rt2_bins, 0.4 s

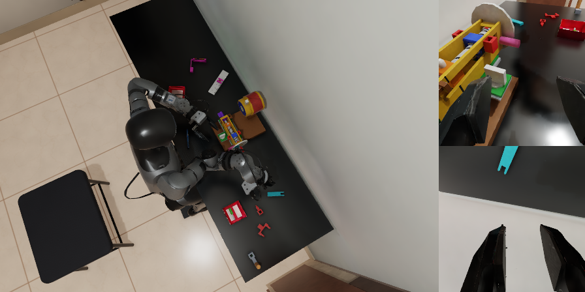R 350 -250 144, 51 -24 -82, 1 96 -27, 31. L 223 38 111, 37 -88 -30, -92 -39 0, 60. Camera 87 -322 1257, 12 25 -96, 90 -44 0

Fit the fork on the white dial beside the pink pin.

0 125 120 114 144 135 108 152 128 128 128 128 128 128 63
